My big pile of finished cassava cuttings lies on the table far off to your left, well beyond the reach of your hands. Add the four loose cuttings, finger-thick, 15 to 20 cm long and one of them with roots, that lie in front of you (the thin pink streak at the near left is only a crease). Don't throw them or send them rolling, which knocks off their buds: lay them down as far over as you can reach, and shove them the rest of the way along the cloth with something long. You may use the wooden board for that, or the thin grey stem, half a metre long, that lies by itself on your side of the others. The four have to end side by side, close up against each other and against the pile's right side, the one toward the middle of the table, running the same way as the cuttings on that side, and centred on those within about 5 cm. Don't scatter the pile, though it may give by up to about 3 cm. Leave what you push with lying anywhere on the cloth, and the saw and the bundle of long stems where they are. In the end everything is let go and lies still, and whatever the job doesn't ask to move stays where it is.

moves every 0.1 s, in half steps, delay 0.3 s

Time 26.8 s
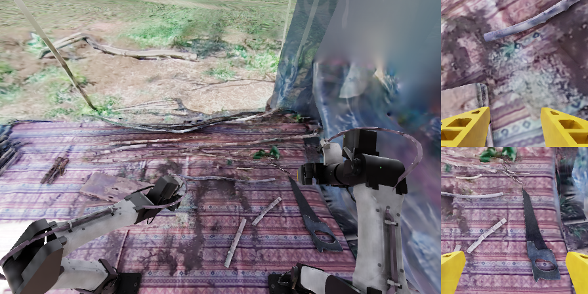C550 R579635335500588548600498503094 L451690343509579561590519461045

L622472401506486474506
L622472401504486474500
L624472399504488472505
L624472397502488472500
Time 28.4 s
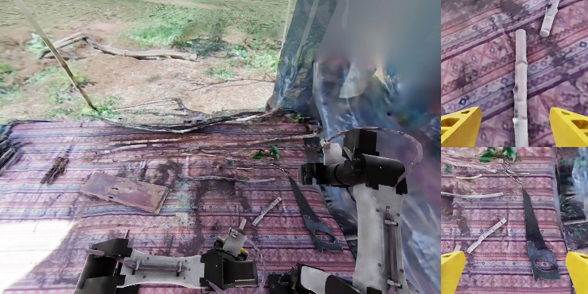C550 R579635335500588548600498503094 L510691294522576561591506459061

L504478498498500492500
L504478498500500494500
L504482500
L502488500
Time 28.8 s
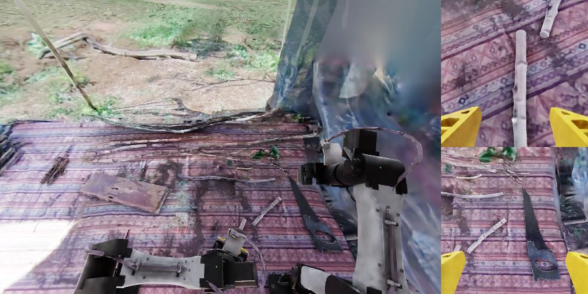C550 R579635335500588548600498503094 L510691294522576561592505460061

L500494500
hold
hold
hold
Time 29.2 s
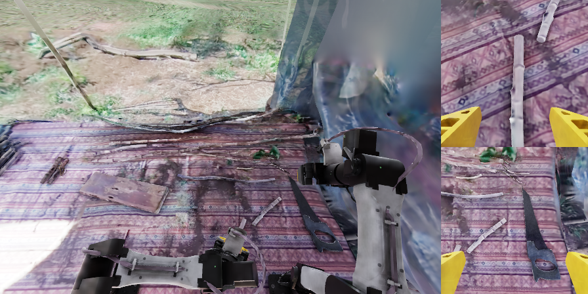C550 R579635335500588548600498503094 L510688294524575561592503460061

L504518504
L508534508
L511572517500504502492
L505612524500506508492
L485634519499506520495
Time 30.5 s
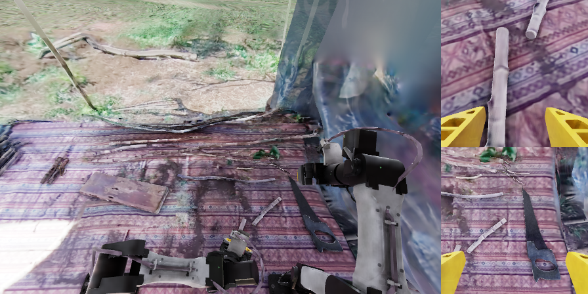C550 R579635335500588548600498503094 L517701296532572562591495458053

L472560506495502518500
L476550503497502516500
L486530499497502510500
L496510498
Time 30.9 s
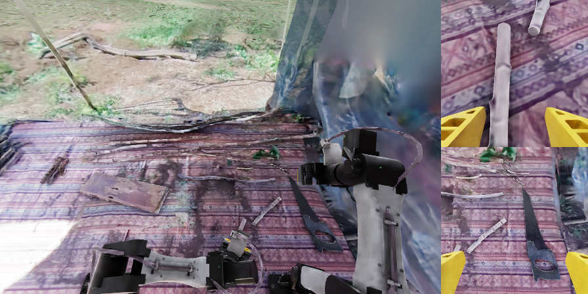C550 R579635335500588548600498503094 L516703297530573561591498458053

hold
hold
hold
L500500502500500500460
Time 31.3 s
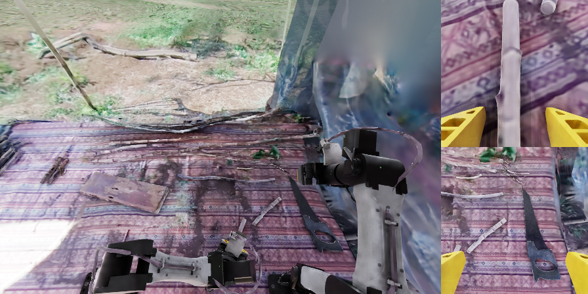C550 R579635335500588548600498503094 L513708297527575560590502457053

L500500502500500500460
L500500502500500500469
L500498500500500500484
L500500500500500500484
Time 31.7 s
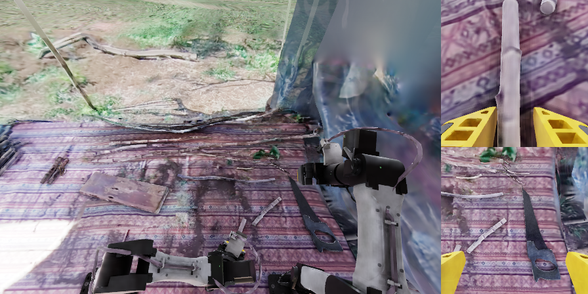C550 R579635335500588548600498503094 L513708297527576560590502457024

L500498500500500500484
L500482500
L500464500
L500424502
L502384504500498494490
L495374522501498488490
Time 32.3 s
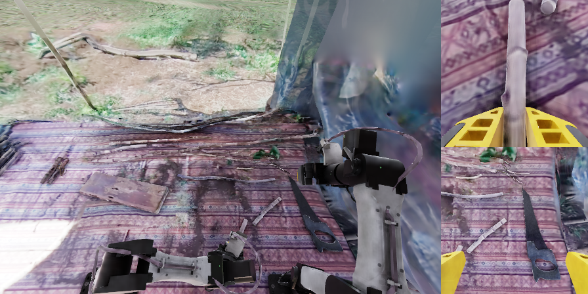C550 R579635335500588548600498503094 L513708297526576560590503457016

L494370538503496480490
L454398569505494484490
L417434587504494492490
L384462601504496502490
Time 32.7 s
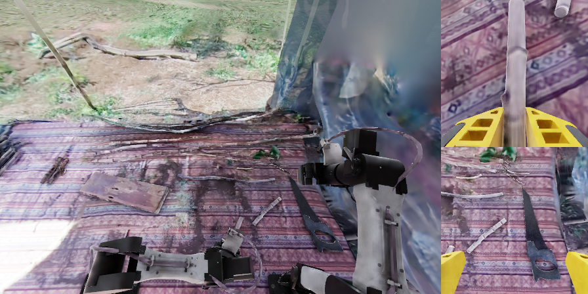C550 R579635335500588548600498503094 L508700298520578560590509458016

L378474603504498506490
L380472601506500506490
L382470599506502504490
L380472597506502506490
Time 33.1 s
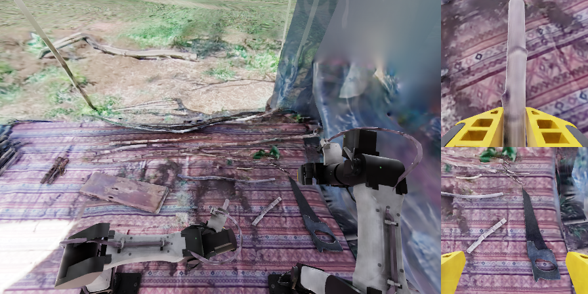C550 R579635335500588548600498503094 L492693314517577562593508465016

L378474595506504508490
L377476587506506508490
L375478583506506508490
L373478577506508508490
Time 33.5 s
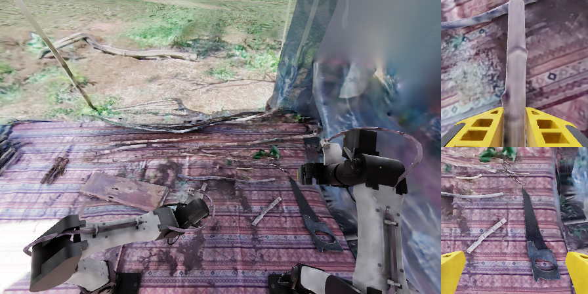C550 R579635335500588548600498503094 L469692333509577563595512471016

L371478573506508508490
L368478566506508508490
L368476562506510508490
L367476554506510508490
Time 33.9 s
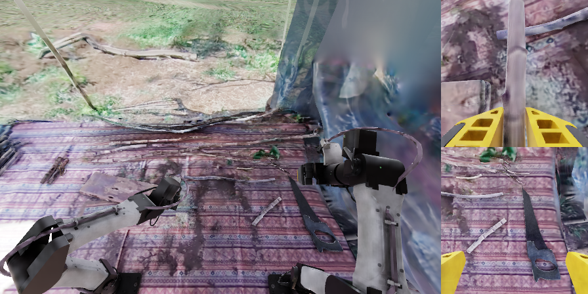C550 R579635335500588548600498503094 L444691348501577564596518477016

L367476550508512508490
L365476544508512508490
L365480542508512508490
L363482540508512508490
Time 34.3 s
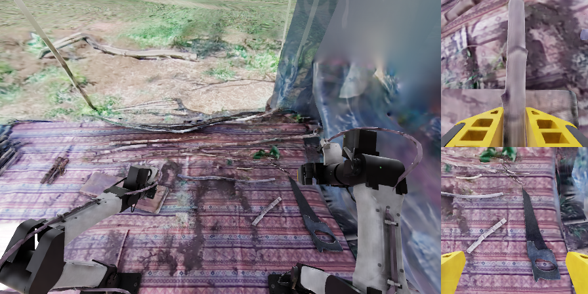C550 R579635335500588548600498503094 L416691359493577564596523483016

L363478544510512509490
L361464550514512509490
L356458556516510509490
L354458556515510511490
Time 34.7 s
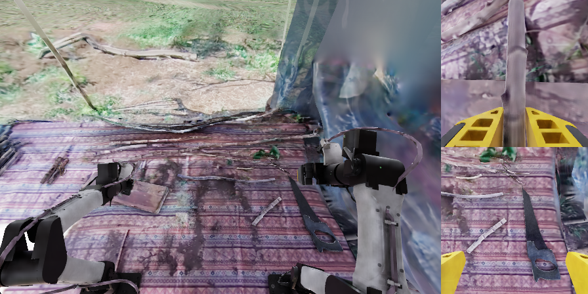C550 R579635335500588548600498503094 L388693362487577562595527486016

L352462555515510511490
L351462553515510511490
L349462553515510513490
L347462551513508513490
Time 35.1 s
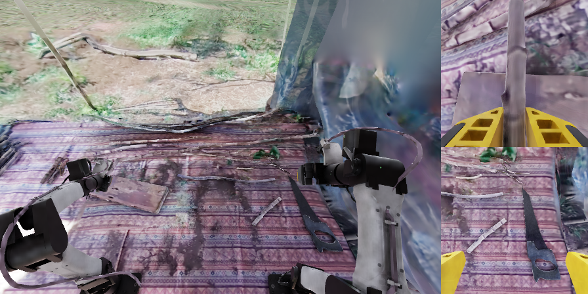C550 R579635335500588548600498503094 L360693366482576562595531490016

L347464551513506513490
L347476549513506511490
L349486547511506511490
L365518542510508509490
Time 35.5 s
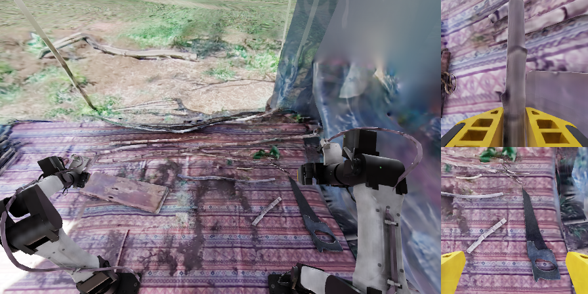C550 R579635335500588548600498503094 L332693371476574563593536493016

L381540541510510507490
L422548533510510503490
L452540529510510503490
L478518529512510503490
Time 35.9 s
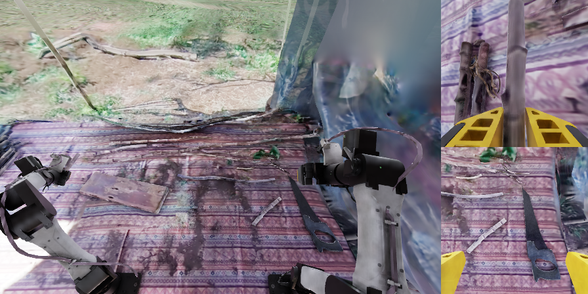C550 R579635335500588548600498503094 L305698375471572564592540496016

L488498533512510505490
L494492526510508503490
L497490522508506502490
L497488518506506502490
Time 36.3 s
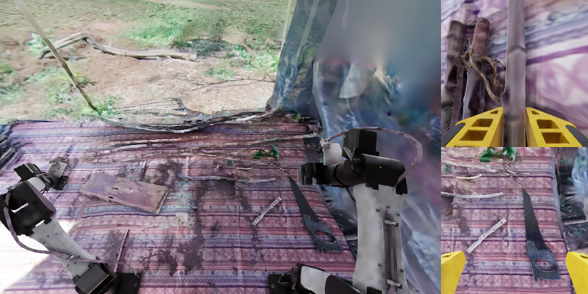C550 R579635335500588548600498503094 L297709376473572564592540495016

L499488518506504502490
L499488518506504502490
L499488518506504500490
L499488516506504500490
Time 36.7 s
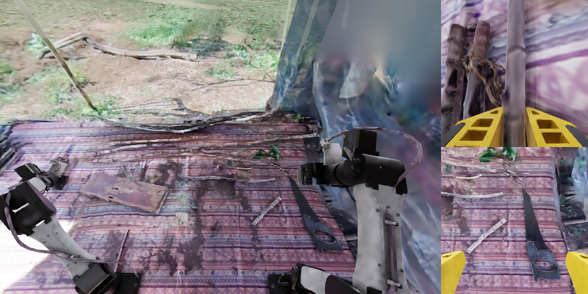C550 R579635335500588548600498503094 L297709377473571565591540494016

L501488512506504500490
L502488508
L500490508
L500490506
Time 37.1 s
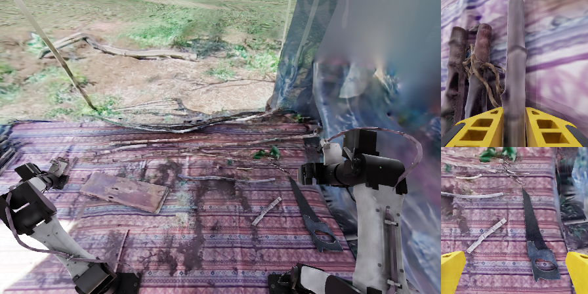C550 R579635335500588548600498503094 L297709378473570566591541494016

L498494504
L500498500
hold
hold
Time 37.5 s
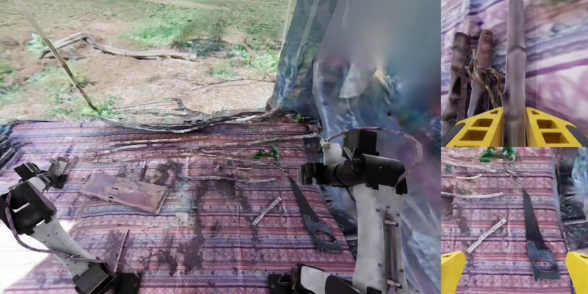C550 R579635335500588548600498503094 L297708379474569568591541493016

hold
L500496500498500500524
L500492498498500500524
L500476492500500500518
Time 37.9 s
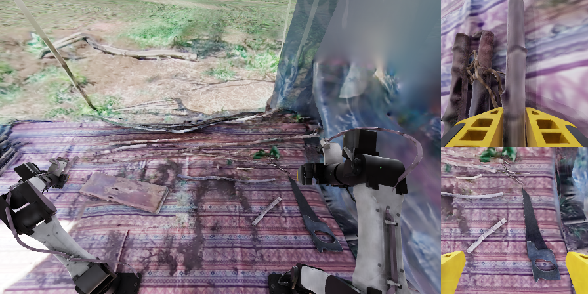C550 R579635335500588548600498503094 L297708379474568568591541494016

L505466484
L512440475
L514412463
L540396466502502502500
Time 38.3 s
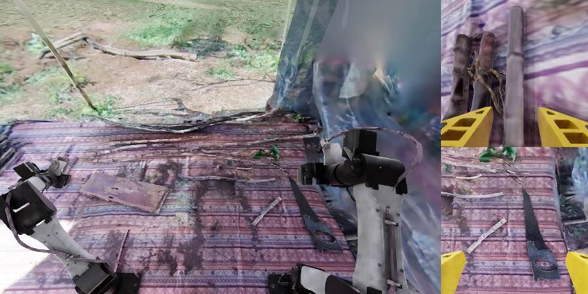C550 R579635335500588548600498503094 L297708379474569568591541493039

L566396472502504502500
L611408479498510498500
L645420483496512494500
L673436484496516494500
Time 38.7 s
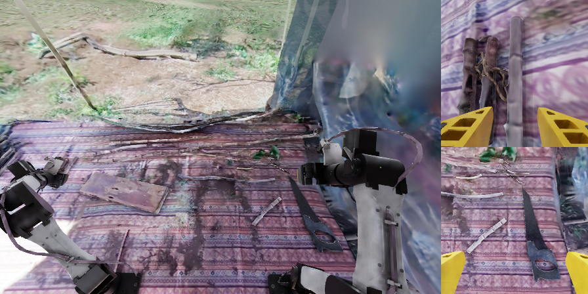C550 R579635335500588548600498503094 L300699375475569568592540493039

L678446476496514494500
L675470462494510492500
L669488456495508490500
L667500452493506490505
